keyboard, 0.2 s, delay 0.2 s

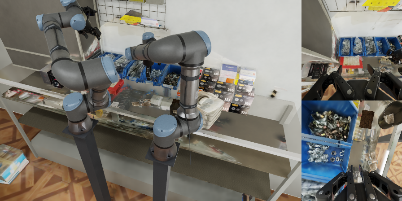R -12 828 1232, 1 100 0, -12 0 -99, 25. L -370 556 1280, 18 87 45, 94 -2 -34, 87. Camera 978, 0 65 76, 100 0 0

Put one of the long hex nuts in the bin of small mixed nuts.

R> a1 f24 s12 q7 x1
